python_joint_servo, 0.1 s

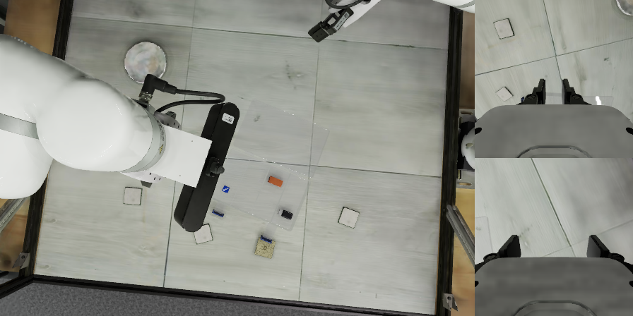R joints -9 7 -20 40 57 24 -55, 227 -133 86, -9 42 -90, 88 -39 -27, 89. L joints -9 -8 -4 44 -2 51 3, -88 141 169, 1 0 -100, 97 -23 1, 23. Camera -123 13 708, 7 1 -100, 10 -100 0
right.servo_j([-0.163, 0.125, -0.356, 0.690, 0.996, 0.420, -0.964])
right.gripper.move(0.089)
left.servo_j([-0.156, -0.135, -0.068, 0.777, -0.040, 0.898, 0.046])
left.gripper.move(0.023)

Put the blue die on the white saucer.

left.servo_j([-0.170, 0.104, -0.087, 0.883, -0.023, 0.774, 0.035])
left.gripper.move(0.022)
